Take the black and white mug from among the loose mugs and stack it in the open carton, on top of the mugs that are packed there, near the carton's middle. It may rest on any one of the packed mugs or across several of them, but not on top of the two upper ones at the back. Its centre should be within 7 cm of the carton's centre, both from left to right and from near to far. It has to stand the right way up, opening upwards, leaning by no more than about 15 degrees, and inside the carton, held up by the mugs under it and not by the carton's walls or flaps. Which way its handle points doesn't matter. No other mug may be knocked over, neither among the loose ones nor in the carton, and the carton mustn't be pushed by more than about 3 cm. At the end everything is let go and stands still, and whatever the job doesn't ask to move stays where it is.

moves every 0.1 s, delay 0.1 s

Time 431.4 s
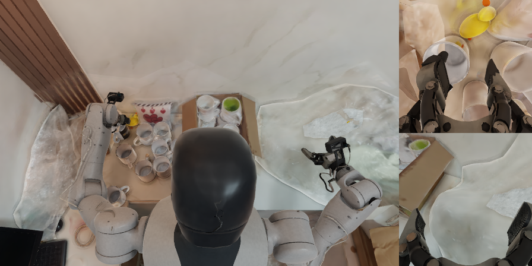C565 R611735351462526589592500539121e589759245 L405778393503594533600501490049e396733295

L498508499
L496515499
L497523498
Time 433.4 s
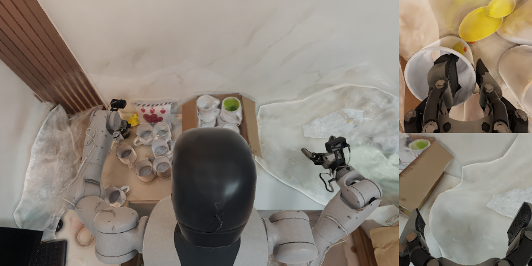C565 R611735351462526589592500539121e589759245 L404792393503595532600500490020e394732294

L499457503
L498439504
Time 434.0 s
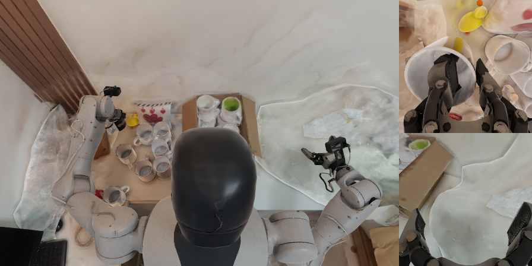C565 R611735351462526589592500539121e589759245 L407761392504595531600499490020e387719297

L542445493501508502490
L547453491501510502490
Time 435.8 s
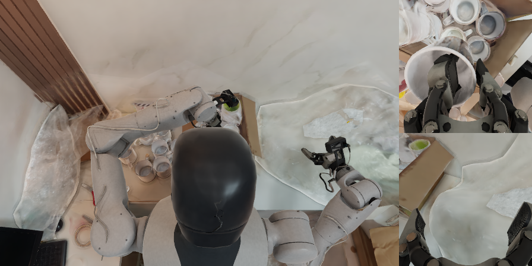C565 R611735351462526589592500539121e589759245 L517734365527595518553500415020e425688330

L512498499500504500490
L504498501e502491500
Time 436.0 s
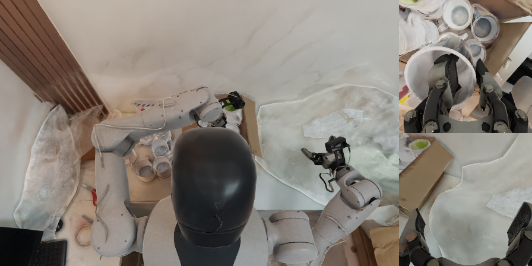C565 R611735351462526589592500539121e589759245 L521734364528595516549500413020e429687331

L501498501e499491499
L498498503
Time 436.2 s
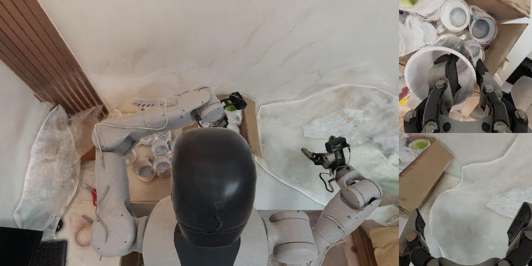C565 R611735351462526589592500539121e589759245 L522734364528595515548500412020e429686331

L499498502
L500498502
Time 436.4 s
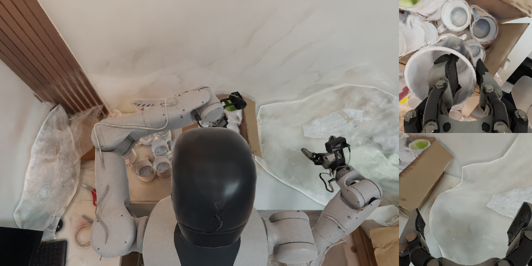C565 R611735351462526589592500539121e589759245 L522734364528595516548500413020e429685331

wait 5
L510504505
L521509509
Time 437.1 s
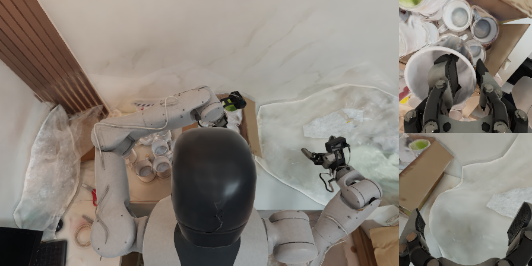C565 R611735351462526589592500539121e589759245 L523733365528595516549500413020e430685331

L530523512
L535535514e537504503
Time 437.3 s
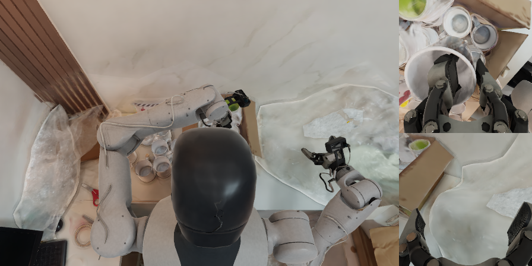C565 R611735351462526589592500539121e589759245 L528735367529594517549501413020e435686332

L526547510e529510501
L515552507
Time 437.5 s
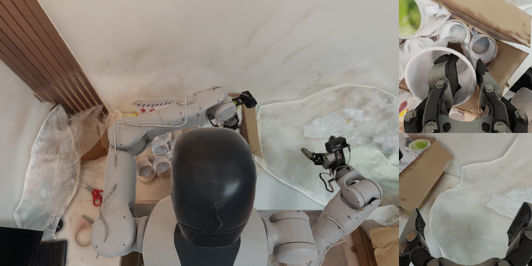C565 R611735351462526589592500539121e589759245 L535743370529594517549500413020e442687332

L506548502
L503540498
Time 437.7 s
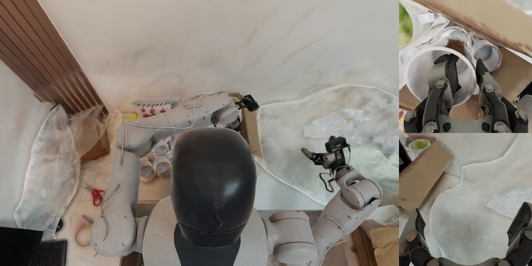C565 R611735351462526589592500539121e589759245 L538753371529594517549501413020e446691332

L501527498
L499519498
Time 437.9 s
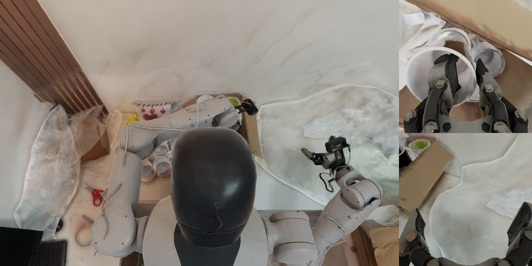C565 R611735351462526589592500539121e589759245 L538759371529594517549501413020e447694332

L500512499
L500510499
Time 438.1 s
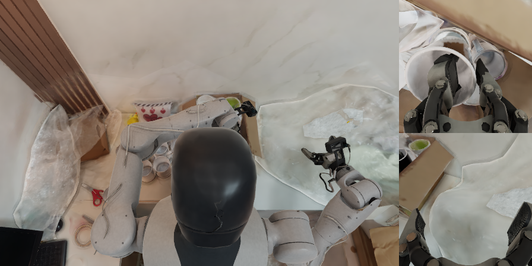C565 R611735351462526589592500539121e589759245 L538762371528594517549500413020e447695332

L500506498
L499504498
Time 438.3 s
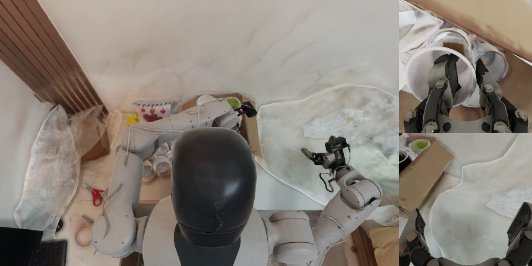C565 R611735351462526589592500539121e589759245 L538763372529594517549500413020e447696332

L499504498
L499504498
L499504498
L499504498
L499504498
L499503498
L499503498500500500525
L499502498500500500525
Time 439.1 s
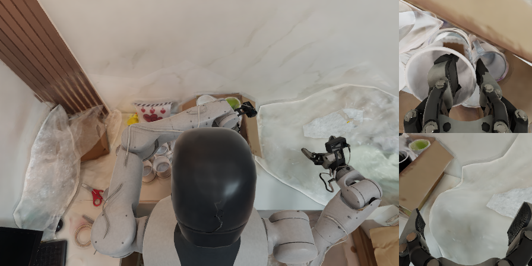C565 R611735351462526589592500539121e589759245 L539763372529594517549501413022e447696332

L499502498499500501520
L499499500
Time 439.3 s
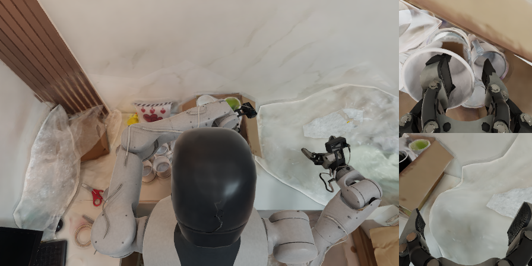C565 R611735351462526589592500539121e589759245 L538764371528594517549501413041e447696331

L500491500
L500483500
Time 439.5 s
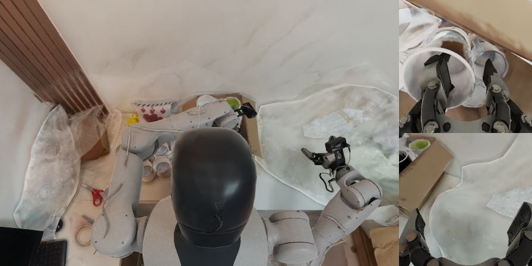C565 R611735351462526589592500539121e589759245 L538764371528595516549501413043e447696332

L501466501
L502454501
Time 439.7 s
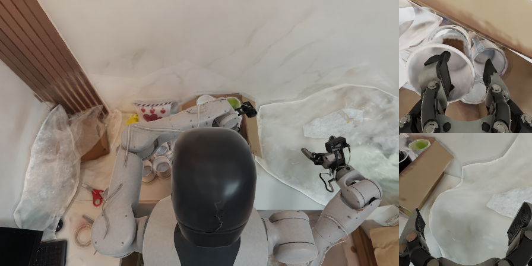C565 R611735351462526589592500539121e589759245 L537760371527595516549501413043e447694332

L496446497
L488445492
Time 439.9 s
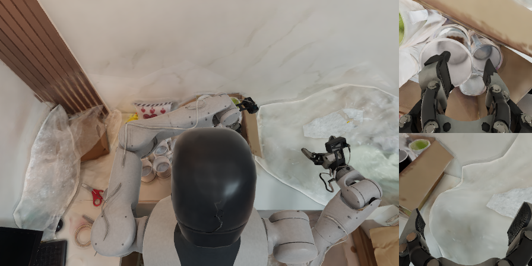C565 R611735351462526589592500539121e589759245 L537751370527595516549501413043e446690332

L479454489
L474465485
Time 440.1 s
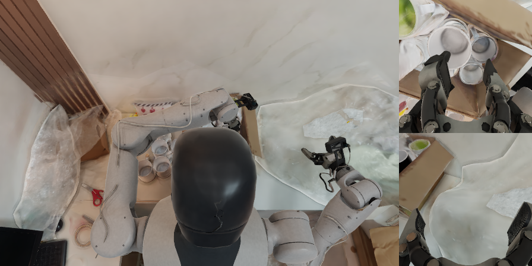C565 R611735351462526589592500539121e589759245 L533742368527595516549501413043e442686332

L478478486
L485485490e479481495
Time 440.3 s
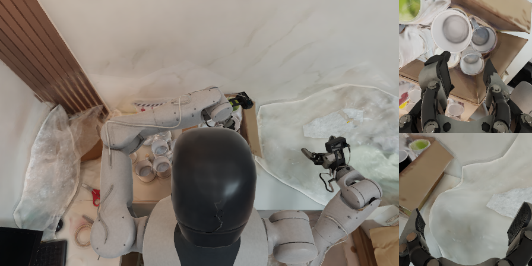C565 R611735351462526589592500539121e589759245 L528737366527595516549501413043e435683332

L493492495e488484497
L495497501
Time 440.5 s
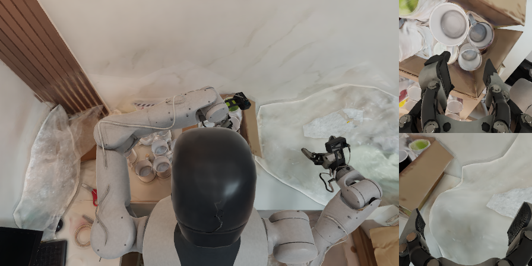C565 R611735351462526589592500539121e589759245 L526734364528595516549500413043e432680331

hold
hold
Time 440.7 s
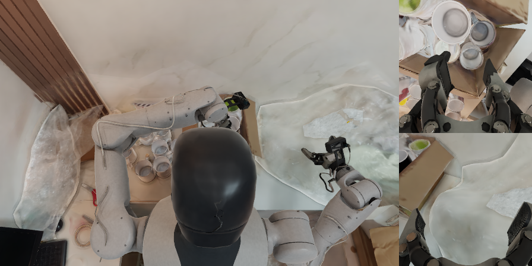C565 R611735351462526589592500539121e589759245 L525734364528595516549500413043e432679331

hold
hold
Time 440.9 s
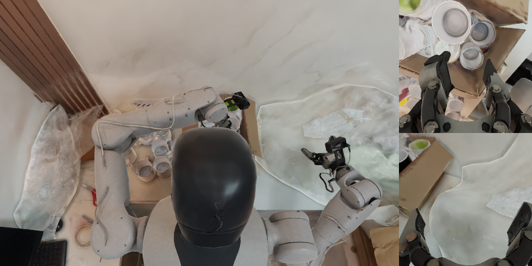C565 R611735351462526589592500539121e589759245 L525734364528595516549500413043e431679331

hold
hold
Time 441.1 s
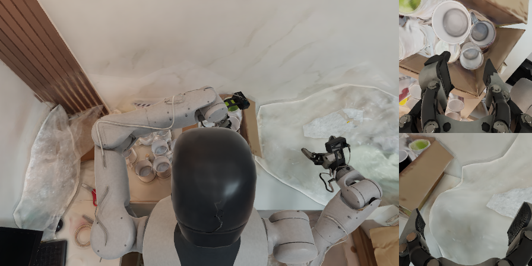C565 R611735351462526589592500539121e589759245 L525734364528595516549500413043e431679331

hold
hold
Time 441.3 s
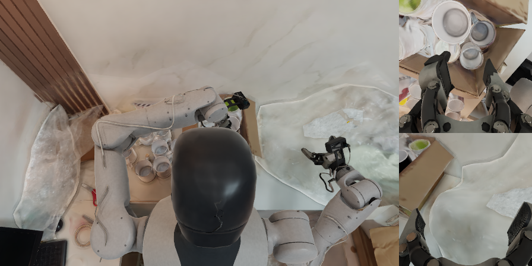C565 R611735351462526589592500539121e589759245 L525734364528595516549500413043e431679331

hold
hold
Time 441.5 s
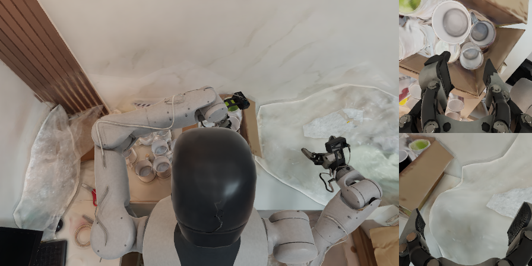C565 R611735351462526589592500539121e589759245 L525734364528595516549500413043e431679331

hold
hold
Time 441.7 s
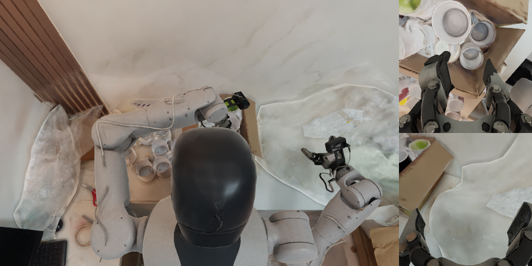C565 R611735351462526589592500539121e589759245 L525734364528595516549500413043e431679331

done
